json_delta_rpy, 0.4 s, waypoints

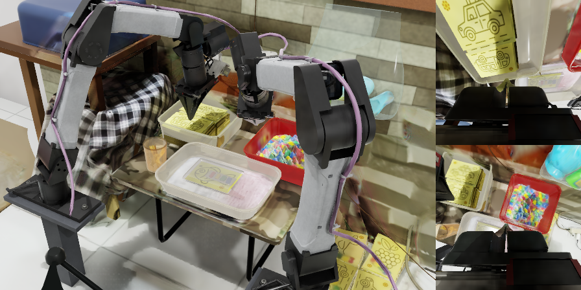R 318 -52 164, 73 21 -65, 28 -96 1, 0. L 356 150 102, 20 -3 -98, -18 -98 -1, 0. Camera -569 -419 721, 74 39 -55, 48 -88 1

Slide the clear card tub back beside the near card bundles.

{"right": {"position": {"x": 0.1, "y": 0.4, "z": -0.1}, "rotation": {"roll": -0.1, "pitch": 0.1, "yaw": -0.5}}, "left": {"position": {"x": -2.1, "y": 0.3, "z": -3.6}, "rotation": {"roll": -0.2, "pitch": 0.0, "yaw": 0.3}}}
